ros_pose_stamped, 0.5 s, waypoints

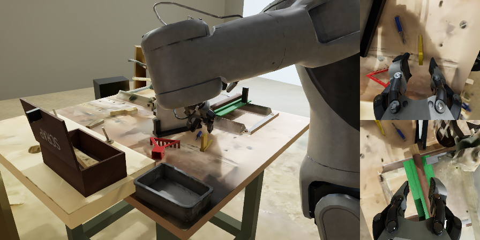R 458 -126 138, 15 58 -80, 97 -22 3, 44. L 341 152 82, 11 -48 -87, -97 -22 0, 39. Camera -155 789 427, 64 -67 -37, -73 -69 0
right_pose: {position: {x: 0.4583, y: -0.1260, z: 0.1379}, orientation: {x: -0.738, y: -0.594, z: -0.257, w: 0.189}}
right_gripper: {position: 0.0444}
left_pose: {position: {x: 0.3413, y: 0.1524, z: 0.0823}, orientation: {x: 0.757, y: -0.602, z: 0.196, w: 0.158}}
left_gripper: {position: 0.0393}

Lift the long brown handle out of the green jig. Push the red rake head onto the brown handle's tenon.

right_pose: {position: {x: 0.4684, y: -0.0867, z: 0.1227}, orientation: {x: -0.666, y: -0.699, z: -0.180, w: 0.187}}
right_gripper: {position: 0.0440}
left_pose: {position: {x: 0.3922, y: 0.2386, z: 0.0906}, orientation: {x: 0.826, y: -0.542, z: 0.125, w: 0.090}}
left_gripper: {position: 0.0597}
